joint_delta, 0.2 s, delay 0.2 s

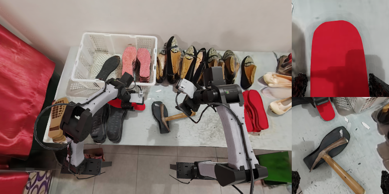R joints 9 89 98 -80 -24 -50, 306 -189 261, 23 46 -86, 89 -46 0, 94. L joints -28 122 93 -53 22 63, 351 50 37, -8 -39 -92, -100 7 6, 69. Camera 39 -24 916, 38 0 -92, 4 -100 1

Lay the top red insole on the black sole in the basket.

R500500500500500500501 L516352419520574453496
